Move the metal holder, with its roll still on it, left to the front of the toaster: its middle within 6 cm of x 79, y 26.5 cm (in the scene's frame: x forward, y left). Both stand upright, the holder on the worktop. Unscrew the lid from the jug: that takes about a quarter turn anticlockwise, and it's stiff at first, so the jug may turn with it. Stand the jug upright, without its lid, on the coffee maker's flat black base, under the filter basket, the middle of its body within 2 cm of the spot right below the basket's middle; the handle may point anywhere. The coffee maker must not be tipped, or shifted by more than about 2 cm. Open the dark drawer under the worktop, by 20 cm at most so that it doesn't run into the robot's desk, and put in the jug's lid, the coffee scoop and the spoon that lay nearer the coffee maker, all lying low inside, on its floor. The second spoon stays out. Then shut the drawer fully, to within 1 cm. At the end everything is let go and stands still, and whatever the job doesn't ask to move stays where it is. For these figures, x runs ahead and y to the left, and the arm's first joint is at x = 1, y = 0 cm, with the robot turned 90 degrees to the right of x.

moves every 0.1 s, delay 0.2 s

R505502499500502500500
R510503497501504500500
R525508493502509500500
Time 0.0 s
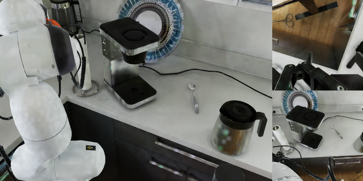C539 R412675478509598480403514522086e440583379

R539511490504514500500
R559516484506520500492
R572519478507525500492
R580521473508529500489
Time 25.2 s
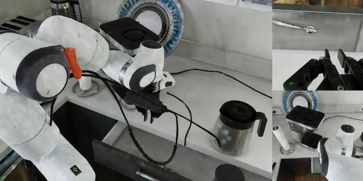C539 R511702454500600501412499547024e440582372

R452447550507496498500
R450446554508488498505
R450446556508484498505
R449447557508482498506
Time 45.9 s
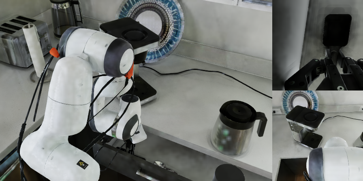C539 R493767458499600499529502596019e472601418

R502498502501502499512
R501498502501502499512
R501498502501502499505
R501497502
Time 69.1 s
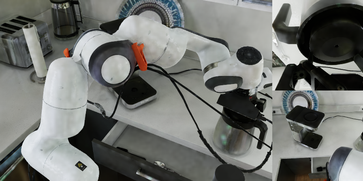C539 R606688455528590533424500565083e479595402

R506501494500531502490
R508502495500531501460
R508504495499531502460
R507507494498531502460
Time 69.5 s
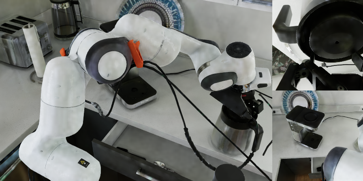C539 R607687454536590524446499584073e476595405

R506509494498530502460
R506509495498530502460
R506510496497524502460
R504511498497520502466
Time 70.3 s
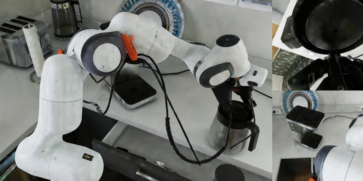C539 R610685452544589509487496599004e473597411

R502512497496504503500
R502512497496504503500
R502512497496504503500
R502512497496504503500
R502512497496504503500
R502512497496504503500
R502512497496504503500
R502512497496504503500
R502512497496504503500
R501508497496503503500
R501505498497503503500
R501497498498501502500
R500488499499499501500
R497483501499493500522
R495479502499486500522
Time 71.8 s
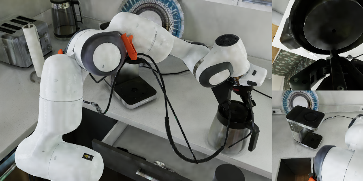C539 R610685452544589509488496599000e472597411

R491479504499478501540
R487482505499472502539
R486488506499469502540
R485492506499468503540
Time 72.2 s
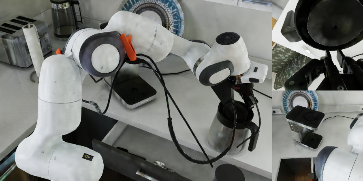C539 R609682453544589513474499597024e472595408

R485496507499468503540
R485499508499469503536
R488499507500475503532
R491498506500481503524
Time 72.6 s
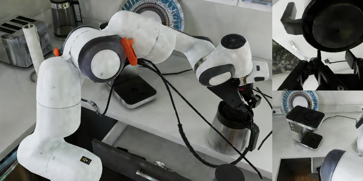C539 R605681454537590523445501584058e473592402

R494497504501488502516
R497495504501493502507
R498495504501496502500
R498495503502498503500
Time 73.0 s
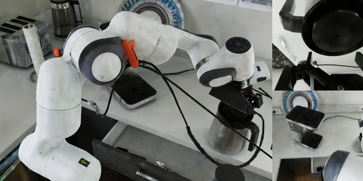C539 R602682455532590528431502572087e473592400

R499495502502499503500
R499495502502499503500
R501494501
R502494502
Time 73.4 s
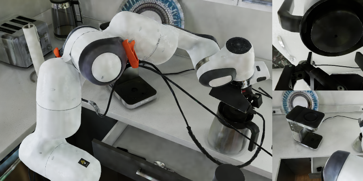C539 R602683455531591529429502571087e473592400

R503496502
R502499502
R502501502
R502502501
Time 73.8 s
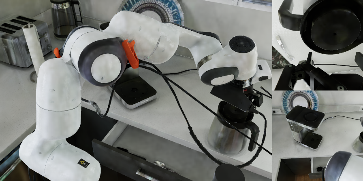C539 R602680455529591531429499570087e474592399

R502502500
R502502499
R502502499
R502502499
R502502500
R502502500
R502501500
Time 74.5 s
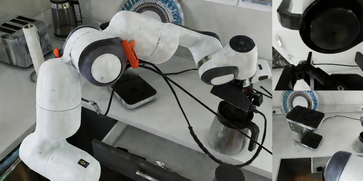C539 R601681456529591531429499570087e474592399

hold
hold
hold
hold
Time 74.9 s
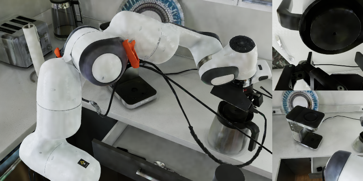C539 R602681456529591530428500570087e474592399

hold
R500503499
R500505499
R500512499
R500518500
R500520500
R501521500
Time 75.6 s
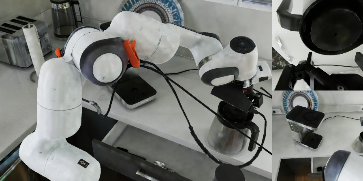C539 R602682456529591530429499570087e474592400

R499515499
R498510498
R495504496
R493501494
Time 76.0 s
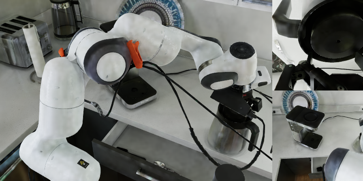C539 R603687456528591529430499571087e476594402

R492501494
R491501493
R491501493
R490501494
R491500494
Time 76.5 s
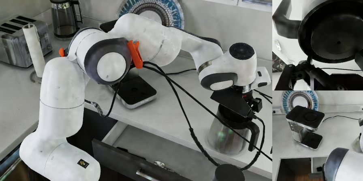C539 R603688456529591529430499571087e476594402

R491500494
R491500495
R492500497
R494500498
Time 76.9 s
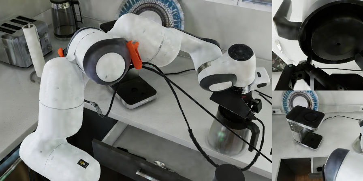C539 R602688455529591530429500571087e475593402

R497499499
hold
hold
R501499502
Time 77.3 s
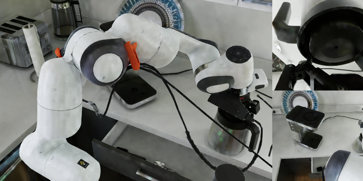C539 R600688454529591530429499570087e474592400

R501499502
R501499502
R502499502
R502499502
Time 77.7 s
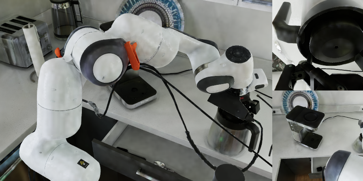C539 R600688454529591530428500570087e474592400

R502499502
R502499502
R502499502500501500460
R502500501500501500460
R501501500500502500460
R500503499500503501460
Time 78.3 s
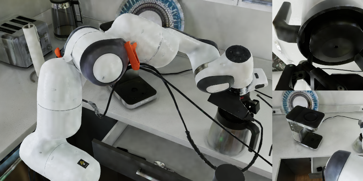C539 R600688454530591530428500570085e474592400

R500504497499509501460
R500505495499514501490
R502505493499520500490
R502504492500524500490
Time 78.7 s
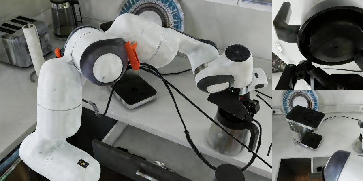C539 R600688453530591529432500573085e474592400

R503504491500526499490
R503504491500527499490
R504504490499528499490
R504504490499528499490
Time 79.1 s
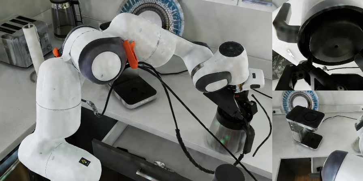C539 R601688452535591521449499586085e473592401

R504503491499526499490
R505502491499524498490
R505502492499518498490
R505502493499514498490
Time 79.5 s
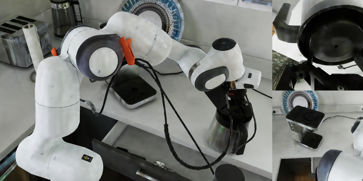C539 R601688450539591511474499597085e471593404

R504502495499508499490
R504502495498505499490
R503502496498503499490
R503502496498502499490
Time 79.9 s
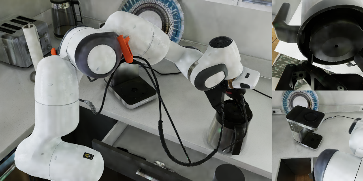C539 R602688449541591507486499599084e470593406

R503502497
R503502497
R503502497
R503502498
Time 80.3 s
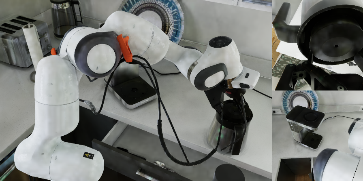C539 R602688449541591506488499599084e469593407

R502502498
R502502498
R501502498
R501503498
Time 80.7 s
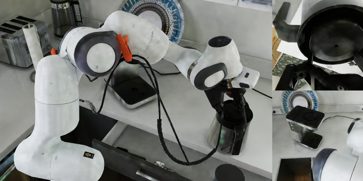C539 R602688449542591505488500599084e469594407

R500503499
R499503499
R499503499
R499503499
R499503499
R499503499
R499503499
R499503499
R499503499
R497507499500500502490
R494510498
R488519497498500505490
R482529496497501507490
R479532496497499508490
R477536496497497509490
R476536497497494509490
R476536497497492509490
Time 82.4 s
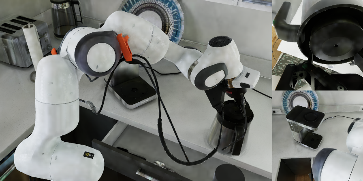C539 R603688449542591505488500599084e469594408

R476536498497490509490
R475536498497489509490
R474535498497489509490
R473535497497488508490
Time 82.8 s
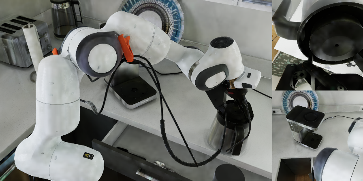C539 R604688449541591507482501598083e470594408

R472535497498488508490
R471534497498488509490
R470534497498488509460
R470535497498488509460
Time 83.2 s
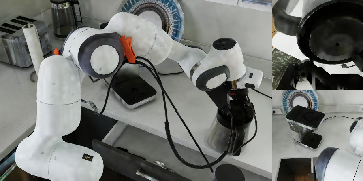C539 R604688450540591510473502596079e472594407

R470535497498487508460
R470535498498487508490
R469535498498487508490
R469536498498488508490
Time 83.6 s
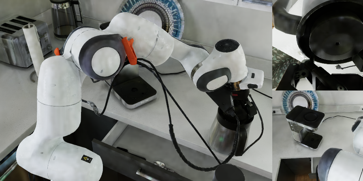C539 R604688450539591514464502593078e472594405

R469536498498488508490
R469536499498487509490
R500500500500500500490
R500500500500500500490
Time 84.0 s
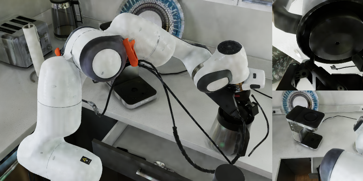C539 R604688451538591517456502590077e473593404

R501500496500501500460
R498503496500501501460
R496506495500501502460
R494508496499500502460
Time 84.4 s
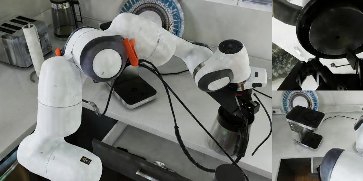C539 R606686451539590518455502589055e473593404

R493509496499500503460
R492510496499500503465
R491510496499500503474
R490510496499500503484
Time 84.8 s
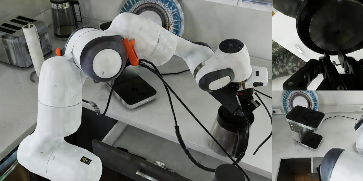C539 R607685451540590518455503589016e473594404

R490509497499500503492
R489509500500500503500
R489509500500500503500
R489506500500500503500
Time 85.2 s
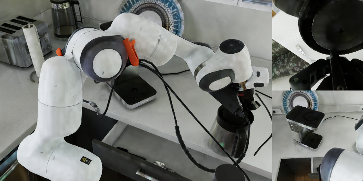C539 R607685450541590517456503590000e474594404

R489503500500500503500
R488496497499496504514
R487490494499493505500
R484486485498482506515
R481482476497472507507
R477483466498461509522
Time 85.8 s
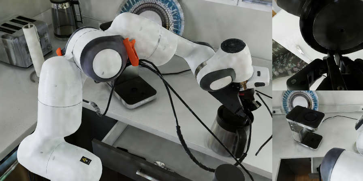C539 R607685449539591517453504588013e474593403

R474483461499454510519
R473486459502451508527
R473489461505451505519
R474495465509455501515
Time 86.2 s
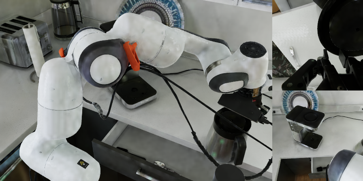C539 R603684438523595522424503565034e476592397

R474500468513458499506
R477504472514463497507
R478507475514467497500
R500500500500500500500
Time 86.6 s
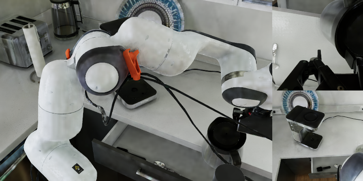C539 R598685424507593535405497530053e478591391

R500500500500500500500
R503498505
R503498505
R503498505
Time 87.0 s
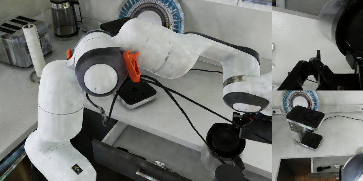C539 R597686422506593536403496525056e478591390

R503499505
R503500506
R503502506
R504503507
R504505508
R506505510
R507506512
R508506514
R509506516
R510506518
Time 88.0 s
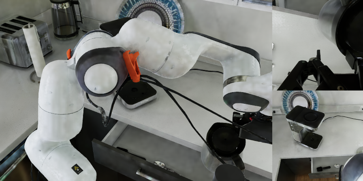C539 R597686423506593537403496525056e478591390

R511507519
R511507520
R512507520
R513507521497500500500
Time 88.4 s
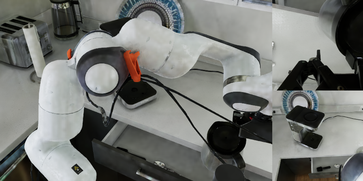C539 R598686424506592538404496526056e479591391

R513507520497500500500
R500500500500500500500
hold
R497500495
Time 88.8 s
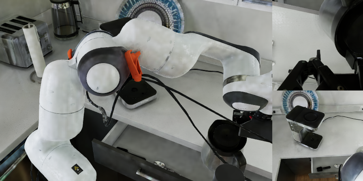C539 R598686426507592539404496526056e479592391

R497500495
R497500495
R497501496
R498502497
R498503497
R498504498
R499505499
R499505500
R500505501
R500505502
R501506503
R502506504
R502506505
R503506506
R503507507
R503507507
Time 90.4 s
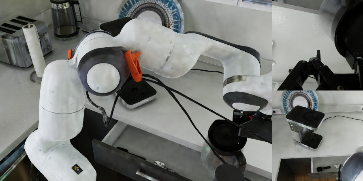C539 R599686426507592539404496527056e479592391

R504507508
R504507509
R505507510
R505507510
R505507511
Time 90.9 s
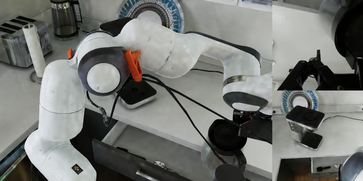C539 R599686426507591540404496527056e479592392

R505508511
R506508512
R506508512
R506508513
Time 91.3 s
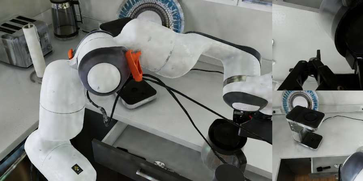C539 R599686427507591540404496527056e479592392

R506508513
R506508513
R506509513497498500500
R506509513497498500500
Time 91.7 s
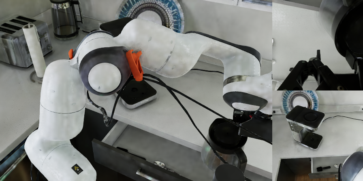C539 R600686428508591541404496528056e480592392

R506509513497498501500
R506509514497498501500
R506509514497498501500
R506510514497498501500
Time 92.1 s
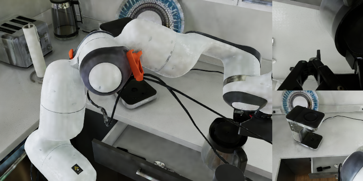C539 R600686429508591541404496528056e480592392

R506510514497498501500
R506510514496498501500
R506511514496498501500
R506511514496497502500
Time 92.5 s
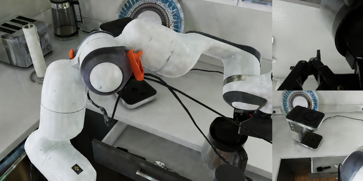C539 R601686430509590542404496528056e480592393

R506511514496497502500
R506511514496497502500
R500500500500500500500
hold
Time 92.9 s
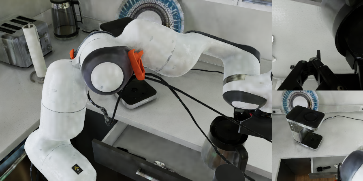C539 R601686431509590542404497528056e480593393

R499500498
R499500498
R499500498
R499501498
R499503499
R499504499
R500506500
R500507501500499500500
R500508501500497500500
R500508501500495500500
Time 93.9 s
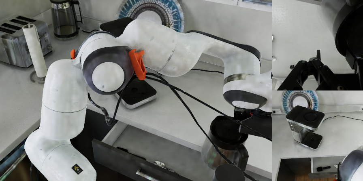C539 R602686432509590542404496528056e481593394

R500509502499492500500
R500509502499490500500
R500509501499489501500
R499509500499489501500
